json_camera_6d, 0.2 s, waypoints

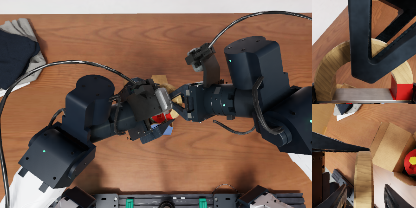R 42 -12 479, -72 -4 69, 69 -19 70, 39. L 14 0 500, 78 -25 58, 39 91 -13, 82. Camera 795, 0 -34 -94
{"right": {"position": [0.042, -0.012, 0.479], "rotation": [-0.105, -0.980, -0.169, 0.686, -0.194, 0.701], "gripper": 0.039}, "left": {"position": [0.014, 0.000, 0.500], "rotation": [0.492, -0.331, -0.805, 0.393, 0.910, -0.133], "gripper": 0.082}}

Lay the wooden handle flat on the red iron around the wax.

{"right": {"position": [0.057, -0.013, 0.463], "rotation": [-0.107, -0.977, -0.185, 0.684, -0.208, 0.700], "gripper": 0.039}, "left": {"position": [0.014, -0.001, 0.500], "rotation": [0.487, -0.322, -0.812, 0.389, 0.912, -0.129], "gripper": 0.075}}
